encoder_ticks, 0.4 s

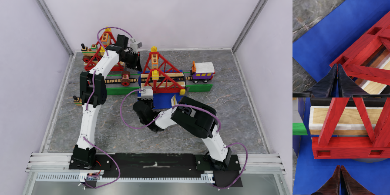R joints 60 124 57 46 59 17, 351 31 51, 98 0 -18, 0 -100 1, 0. L joints -15 144 131 -44 34 1, 530 70 69, 29 -64 -71, -51 -73 46, 0. Camera -110 4 850, 49 3 -87, 1 -100 -3
2731,3461,2699,2572,2722,2243,0,1883,3690,3536,1546,2430,2057,0

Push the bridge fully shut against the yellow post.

2719,3465,2711,2576,2707,2236,0,1877,3701,3537,1562,2423,2047,0
